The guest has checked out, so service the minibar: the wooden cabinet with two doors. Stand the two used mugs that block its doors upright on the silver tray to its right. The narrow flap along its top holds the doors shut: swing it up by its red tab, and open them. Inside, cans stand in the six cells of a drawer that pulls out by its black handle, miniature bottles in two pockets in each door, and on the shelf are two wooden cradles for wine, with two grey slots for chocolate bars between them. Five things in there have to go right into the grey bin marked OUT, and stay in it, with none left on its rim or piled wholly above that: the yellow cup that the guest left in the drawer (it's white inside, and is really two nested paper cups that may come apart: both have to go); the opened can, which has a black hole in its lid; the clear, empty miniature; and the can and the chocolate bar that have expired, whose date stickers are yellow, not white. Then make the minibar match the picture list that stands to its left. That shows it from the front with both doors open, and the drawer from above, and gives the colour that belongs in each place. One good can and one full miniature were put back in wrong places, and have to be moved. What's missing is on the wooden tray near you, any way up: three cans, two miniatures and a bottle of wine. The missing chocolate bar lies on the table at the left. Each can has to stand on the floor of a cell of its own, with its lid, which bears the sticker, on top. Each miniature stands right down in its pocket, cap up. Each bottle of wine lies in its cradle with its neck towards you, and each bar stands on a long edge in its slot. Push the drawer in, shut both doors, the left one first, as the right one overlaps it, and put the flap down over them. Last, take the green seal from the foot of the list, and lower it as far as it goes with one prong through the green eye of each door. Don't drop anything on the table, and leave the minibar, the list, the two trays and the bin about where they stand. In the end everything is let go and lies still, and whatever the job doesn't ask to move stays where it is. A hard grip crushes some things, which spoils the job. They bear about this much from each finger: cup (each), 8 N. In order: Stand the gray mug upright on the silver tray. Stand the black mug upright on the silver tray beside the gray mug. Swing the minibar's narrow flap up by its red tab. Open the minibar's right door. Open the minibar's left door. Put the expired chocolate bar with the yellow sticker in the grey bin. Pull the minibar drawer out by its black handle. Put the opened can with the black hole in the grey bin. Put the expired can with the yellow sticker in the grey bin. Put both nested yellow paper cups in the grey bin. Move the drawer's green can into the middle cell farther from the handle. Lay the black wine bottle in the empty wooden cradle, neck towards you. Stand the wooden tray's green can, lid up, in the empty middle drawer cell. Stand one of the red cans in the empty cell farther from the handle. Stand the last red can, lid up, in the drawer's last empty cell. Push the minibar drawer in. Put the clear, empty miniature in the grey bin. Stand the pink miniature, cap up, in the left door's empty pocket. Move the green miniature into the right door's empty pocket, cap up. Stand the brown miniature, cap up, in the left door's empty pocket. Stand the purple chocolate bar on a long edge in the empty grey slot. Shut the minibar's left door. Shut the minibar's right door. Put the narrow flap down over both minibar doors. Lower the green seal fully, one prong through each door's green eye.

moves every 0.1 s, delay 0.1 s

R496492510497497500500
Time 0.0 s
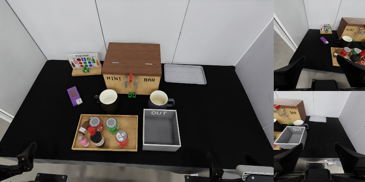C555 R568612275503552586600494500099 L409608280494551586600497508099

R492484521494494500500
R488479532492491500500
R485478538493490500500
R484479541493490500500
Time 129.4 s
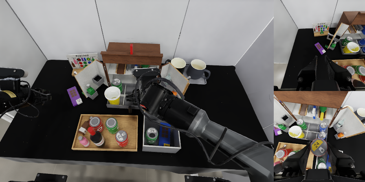C555 R510611326494581558599499512050 L415603326503572569600500495023

R514509484501499502500
R513512487
R513513488
R510512490
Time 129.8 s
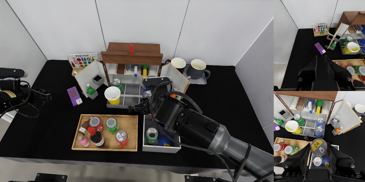C555 R516613320492581558599500513050 L415603326503572569600500495023

R507511492
R504511494
R503511496499500500500
R502510497
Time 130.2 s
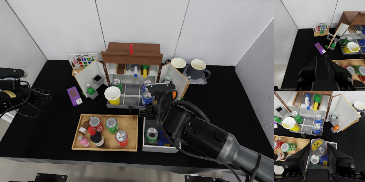C555 R519616317492581559599500513050 L415603326503572569600500495023

R502510497
R503511496
R502510497
R501507499
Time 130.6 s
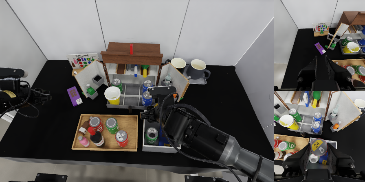C555 R520618316493581558599499514050 L415603326503572569600500495023

R499504500
R499503501
R499504501
R499504501
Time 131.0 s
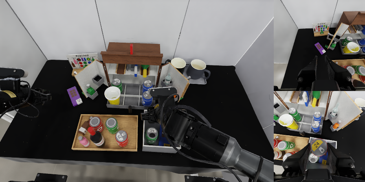C555 R520618315492581558599500514050 L415603326503572569600500495023

R499503500
R499502500
hold
hold
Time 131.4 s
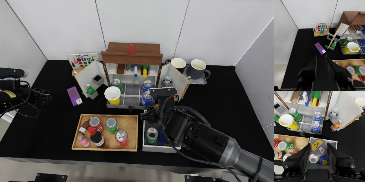C555 R520619316492581558599500513050 L415603326503572569600500495023

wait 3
R499510500
R499519500
R499526500
R498529500
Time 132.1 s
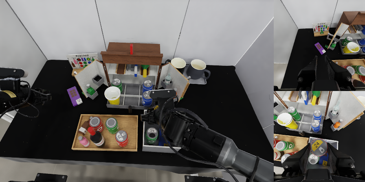C555 R520622316492581558599500513050 L415603326503572569600500495023

R498528500
R498527500
R498518500
R499516500
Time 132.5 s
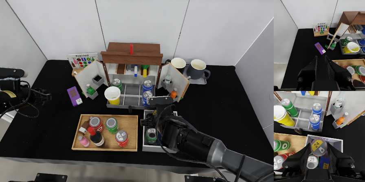C555 R520631315492581558599500513050 L415603326503572569600500495023

R499515500
R499516500
R500513500
R500510500
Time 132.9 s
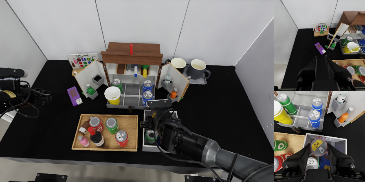C555 R520636315492581558599500513050 L415603326503572569600500495023

R500509500
R500510500
R501510500
R501510500
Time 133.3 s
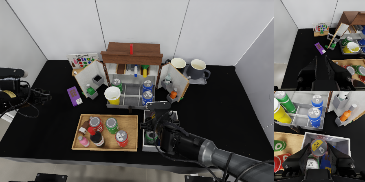C555 R520639316492581559599500513050 L415603326503572569600500495023

R501508500
R501506500
R501503500
R502502500
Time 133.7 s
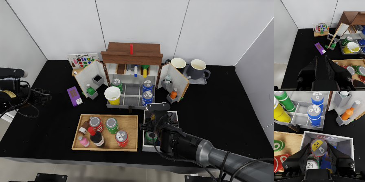C555 R520641316491580559599501514050 L415603326503572569600500495023

R502501499
R502502499
R502501500
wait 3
R501500500499501499514 L510504505499505500510
L521507511498511500510
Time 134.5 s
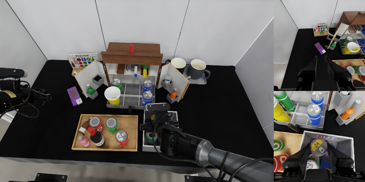C555 R520641316492581559599501513052 L416603326504572569600500495025

R500500500499501500506 L532511516497518500517
L539512520498521499512
L529506516500515499506
R500489496 L530505516501515499513
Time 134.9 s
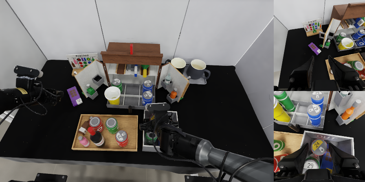C555 R519641315491581558599501513061 L425608329515575564597499477044

R501477491 L533506517501516499513
R502478492 L528505515501514499507
R511474497500501501500 L530506515501515499514
R520471502500503501500 L534508515501516498514
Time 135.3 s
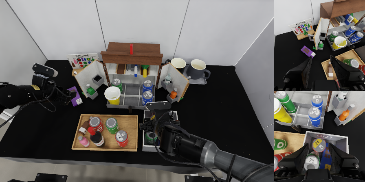C555 R520636314492581558599500513061 L434611333526576560592498462060

R518475503500503501500 L529506513502513499507
R525479507500505501500 L528506512502513498513
R531483511499505502500 L529506513502513498513
R531484513500505502500 L528506512502512499507
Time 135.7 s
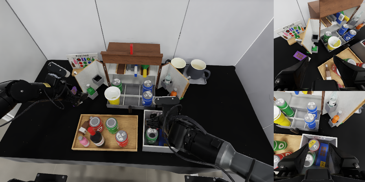C555 R527629315495582557600500509061 L443614335536575555585497448079

R533482512501505502500 L529507511503512499511
R535481512502505502500 L528507511503512498511
R538480512502505503500 L529508511503512498505
R538478511503504503500 L532510512503513498500
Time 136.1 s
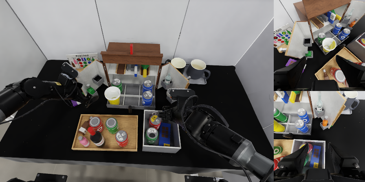C555 R538625319497582557600502502061 L451618337544574550577497436093

R538477509504504503500 L535511511504514498500
R537476508505504502500 L535512511504514499500
R537474506507504501500 L530511509504511499500
R537473504508504501500 L525509508503509499500
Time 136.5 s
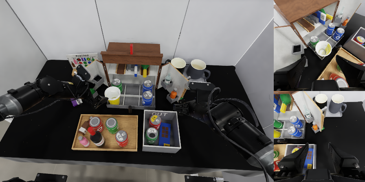C555 R551618321499581559600504497061 L462623339553573544566497425093

R537473503508503501500 L521507508503507499500
R535474502508503500500 L514503506502505499500
R530475501509502499500 L508500505502502499500
R524478500508502499500 L504498504
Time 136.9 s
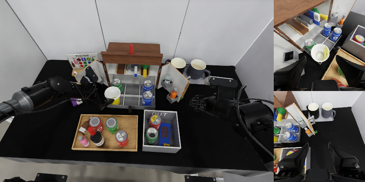C555 R563612322501577563600504493061 L467626340556572541560499420093

R520480500508502499500 L503498504
R516482501507502499500 L503499503
R513484501507502499500 L503499503
R511485501506501499500 L502499502
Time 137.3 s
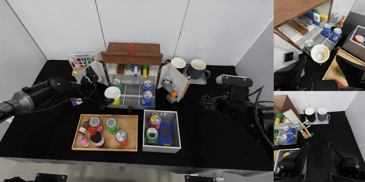C555 R570607321504575567600503491061 L468625341557571542560499420093

R510486501506501499500 L501499502
R509486501506501499500
R508487501506502499500
R508487501506502500500
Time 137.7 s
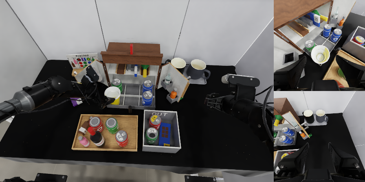C555 R572605321505573568600502490061 L468625341557571542560499420093

R507488501506501500500
R505489502505501500500
R502491502505500500500
R502491503505501500500
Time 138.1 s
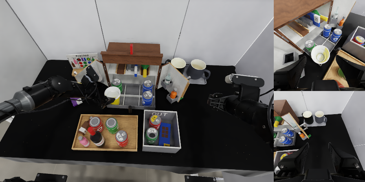C555 R574604320506572569599502490061 L468625341557571542560499420093

R502492503504501500500
R502492502504501500500
R501494502503501500500
R501495501
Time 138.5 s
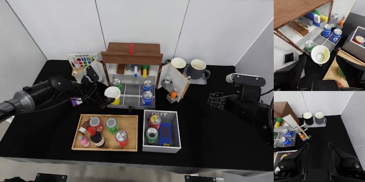C555 R574603321506571571599502490061 L468625341557571542560499420093

R501497501
hold
hold
hold
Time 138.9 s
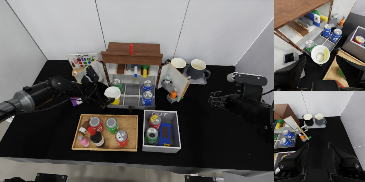C555 R574602321506570572599502490061 L468625341557571542560499420093

hold
L505510502
L509521505
L512528508
L512531508
L509529506
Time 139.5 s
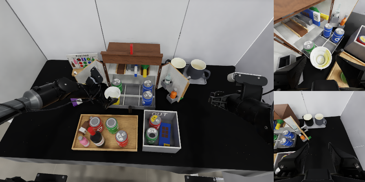C555 R574602321506569572599502489061 L471629344557570543560500420093

L507526504
L504518501
L501511498
L500506496499501500495
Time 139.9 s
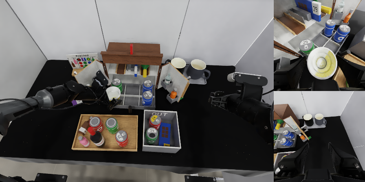C555 R574602321506569572599502489061 L474637346557570543560500420093

L499505495499501500495
L499505495498500501495
L498505495498500501495
L498504496498500501495
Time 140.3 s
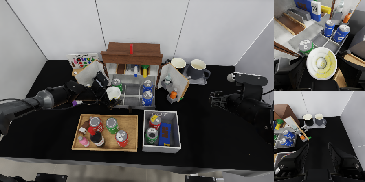C555 R574602321506569572599502489061 L474637346557570543560500420087

L499503497499500500495
L500501498500500500495
L500500499500500500495
hold
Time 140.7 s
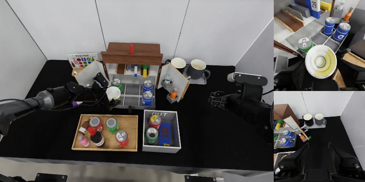C555 R574602321506569572599502489061 L473639345557571542560499420079

hold
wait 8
L500499500500500500495
L500499501500500500495
hold
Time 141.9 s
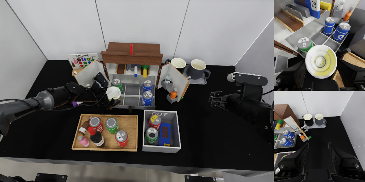C555 R574602321506569572599502489061 L473639345557571542560499420074

hold
hold
hold
hold
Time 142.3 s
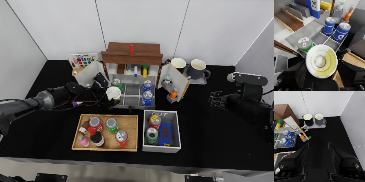C555 R574602321506569572599502489061 L473639345557571542560499420073

hold
hold
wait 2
L500500499500500500495
L500500499500500500495
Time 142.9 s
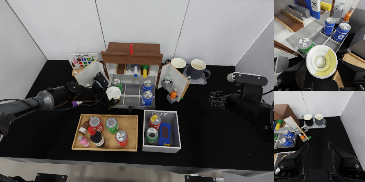C555 R574602321506569572599502489061 L474638345557571542560499420072

L500500499500500500495
L500500499500500500495
L500500499500500500495
L500490499500500500509
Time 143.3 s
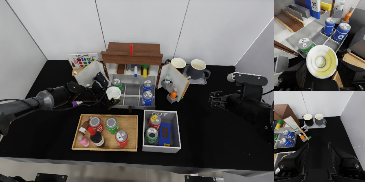C555 R574602321506569572599502489061 L474638345557571542560499420071

L500480499
L500474500
L501473499
L501483498
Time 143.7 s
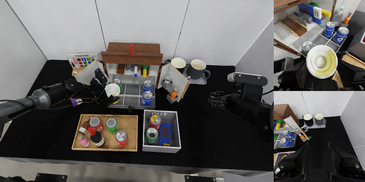C555 R574602321506569572599502489061 L473632346556570544561501421071

L501492498
L501499498
hold
hold
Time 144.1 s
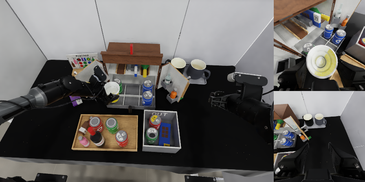C555 R574602321506569572599502489061 L473629346556571543561500421071

hold
hold
hold
hold
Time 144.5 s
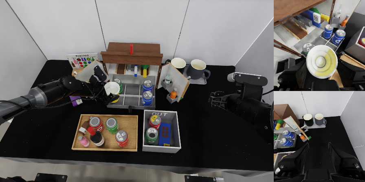C555 R574602321506569572599502489061 L473629345557571542560499420071

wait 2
L507493497500502499500
L514487493500504498500
L519482490500507498500
L520479489500509499500
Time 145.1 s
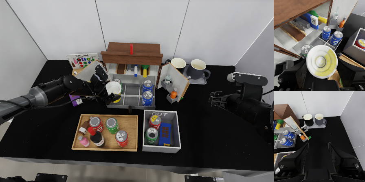C555 R574602321506569572599502489061 L476627344559570540558498419071

L526475486501511500500
L531472483502513501500
L534476479501515501500
L535481477500515502500
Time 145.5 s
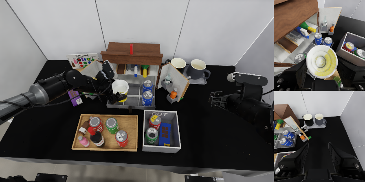C555 R574602321506569572599502489061 L485619340564569533547499412071

L535486476499515502500
L524495483498510502500
L524499482498510501500
L528500481499512501500
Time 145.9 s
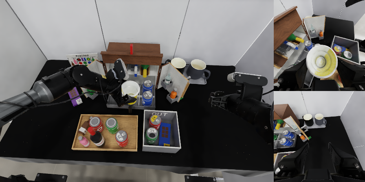C555 R574602321506569572599502489061 L496612332568570523532500405071

L534498477499514501500
L526499482500511501500
L525502481500512501500
L528504479500513501500
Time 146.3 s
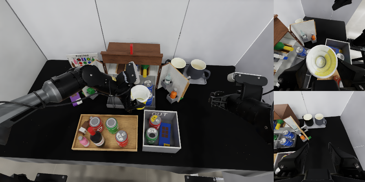C555 R574602321506569572599502489061 L505611325570570514520499402071

L533504475500515501500
L524505481500511501500
L524505480499511500500
L527505479499512500500
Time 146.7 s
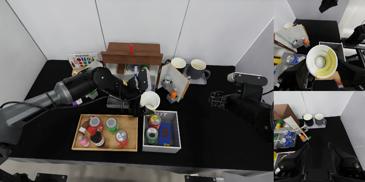C555 R574602321506569572599502489061 L514611318571570504506500400071

L534505474499515499500
L526504479499512499500
L524505480499510499500
L522506482499509499500
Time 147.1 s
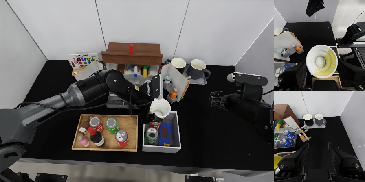C555 R574602321506569572599502489061 L522611311571570494492500400071

L522506482499509499500
L519506484499508499500
L514505489499506499500
L511507491499505500500
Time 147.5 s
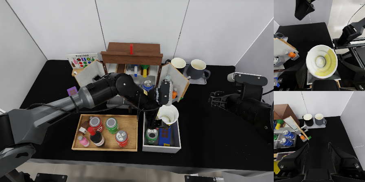C555 R574602321506569572599502489061 L529613306571570488484500401071

L509508493499504500500
L509509493499504500500
L508509494500504500500
L508508494500503500500
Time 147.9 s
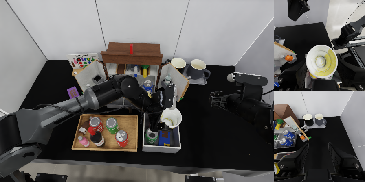C555 R574602321506569572599502489061 L531614304570570485480500402071

L507508494499503501500
L507507495499503500500
L504506497
L502505498
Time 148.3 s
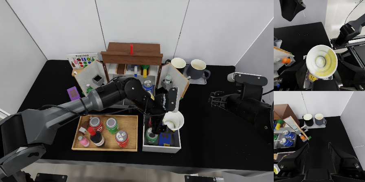C555 R574602321506569572599502489061 L533616302569570483477500403071

L502504498
L502504499
L502504499
L502503499
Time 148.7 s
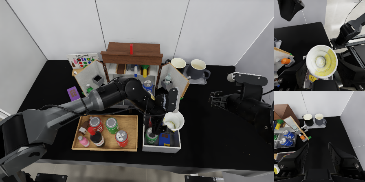C555 R574602321506569572599502489061 L533616302569570483476500403071

L501502499
hold
hold
hold
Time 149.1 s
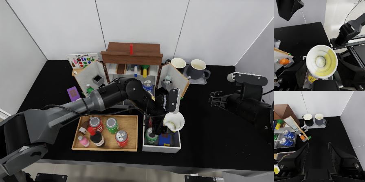C555 R574602321506569572599502489061 L533617302569570482476499403071

L499509500
L499516500500500501500
L499523501
L500526503
L500527504
